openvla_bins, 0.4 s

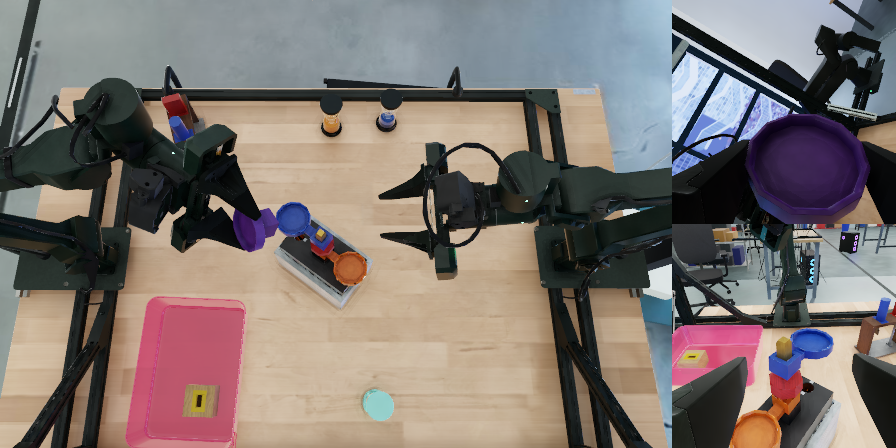R 75 -12 680, -97 9 24, -2 -95 30, 54. L -108 4 575, 79 60 -13, -34 61 71, 56. Camera 932, -1 -31 -95

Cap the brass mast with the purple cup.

128 128 127 128 128 128 174 145 125 142 100 90 133 48
